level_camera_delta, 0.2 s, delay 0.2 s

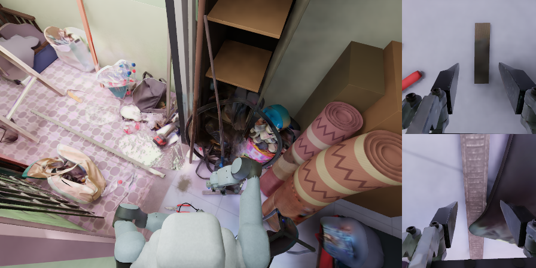R 216 1505 373, 30 95 1, -1 0 100, 50. L 24 1515 184, 19 95 26, 79 1 -62, 43. Camera 1563, 2 87 49, 100 -2 0

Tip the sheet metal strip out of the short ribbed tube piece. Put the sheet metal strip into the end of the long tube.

R500501499500500500499 L499503495499502499501
